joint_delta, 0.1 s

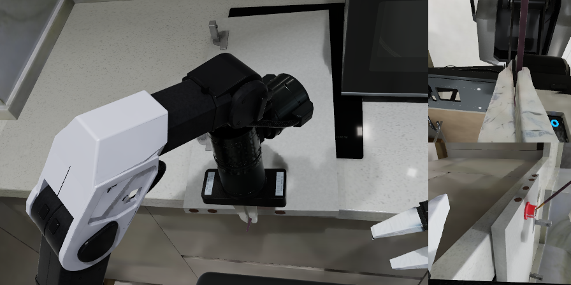R joints 17 125 -40 -8 69 -156, 233 -88 57, -20 92 -35, 9 37 93, 100. L joints -41 124 -103 74 -9 -42, 242 105 124, -13 -1 -99, 3 -100 1, 4. Camera -13 12 696, 54 24 -81, 14 -97 -19

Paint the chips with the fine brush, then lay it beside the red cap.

R500500500500500500501 L495501452550501497496
